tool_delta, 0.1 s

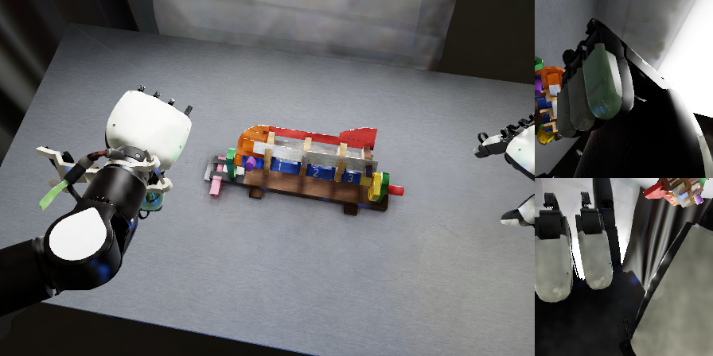R 360 611 263, -52 85 2, 25 18 -95, 89, tips 35 133 69, 38 18 82, 24 77 -1, 40 74 -13, 55 71 -26. L -162 562 276, 6 98 17, 24 -18 95, 88, tips 13 -131 84, 17 -18 93, 15 -74 14, 32 -73 3, 49 -72 -7. Camera 750, 0 92 40, 100 0 0

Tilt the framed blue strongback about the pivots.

done
